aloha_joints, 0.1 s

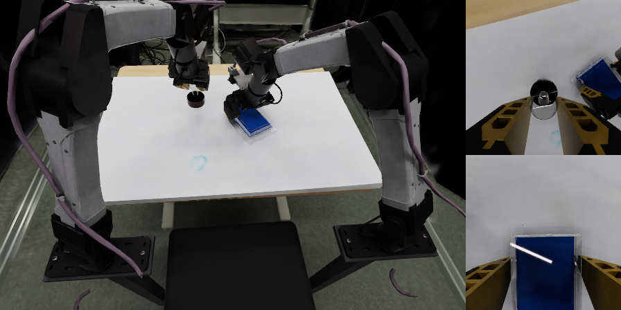R joints 34 126 91 -31 3 6, 423 -31 30, 35 19 -92, 47 -88 0, 86. L joints -26 116 97 -51 -5 -14, 426 117 120, 34 -7 -94, -20 -98 0, 32. Camera -158 59 579, 59 -6 -80, -7 -100 3
[-0.460, 2.025, 1.689, -0.894, -0.082, -0.242, 0.34, 0.594, 2.205, 1.582, -0.538, 0.048, 0.101, 0.92]

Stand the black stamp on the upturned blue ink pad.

[-0.460, 2.025, 1.689, -0.894, -0.081, -0.242, 0.21, 0.599, 2.207, 1.561, -0.532, 0.044, 0.098, 0.79]
